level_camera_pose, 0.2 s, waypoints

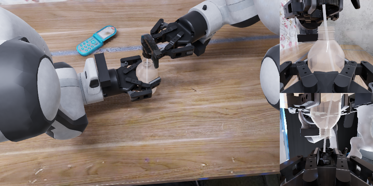R 33 568 485, -80 -1 -60, 60 -1 -80, 30. L 43 668 484, 97 0 25, 25 0 -97, 44. Camera 789, 0 85 53, 100 0 0
R508642371420499440560499420030 L511667371597500525525500403044

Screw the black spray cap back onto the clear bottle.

R508644372420500440560499420000 L511667371597500525525500403005
